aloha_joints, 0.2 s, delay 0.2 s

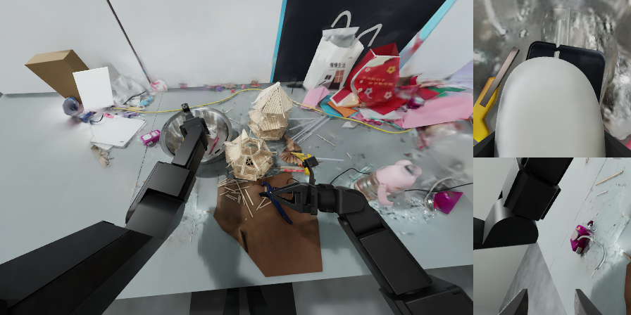R joints 17 25 11 -111 -89 22 63, 329 -78 246, 11 98 -17, 44 -20 -88, 30. L joints 26 -3 -18 64 12 40 -52, 666 223 106, 54 25 -81, 43 -90 1, 61. Torso joints 0. Base. Camera 217 25 650, 49 1 -87, 0 -100 -1
[0.456, -0.055, -0.306, 1.124, 0.206, 0.694, -0.907, 0.61, 0.298, 0.436, 0.199, -1.945, -1.551, 0.384, 1.094, 0.30, 0.000, 0.000, 0.000, 0.000]

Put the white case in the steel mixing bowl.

[0.456, -0.043, -0.293, 1.074, 0.222, 0.681, -0.853, 0.54, 0.298, 0.436, 0.199, -1.945, -1.551, 0.384, 1.094, 0.30, 0.000, 0.000, 0.000, 0.000]
